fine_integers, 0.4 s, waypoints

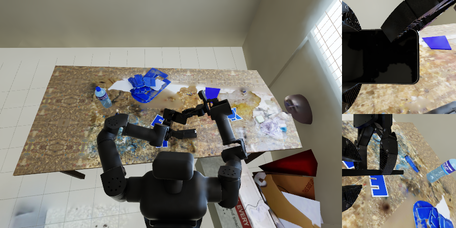R 521 -67 160, 1 87 -50, 82 -29 -50, 38. L 527 4 128, 82 -29 -50, -47 16 -87, 79. Camera -82 0 1311, 47 1 -88, 1 -100 -1
52092,-6693,16038,-19065,-9822,-5805,3849,52652,364,12767,-13362,18860,-10922,7903

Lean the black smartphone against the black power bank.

51920,-5581,15365,-19047,-9811,-5760,0,52651,363,12766,-13362,18870,-10924,3870
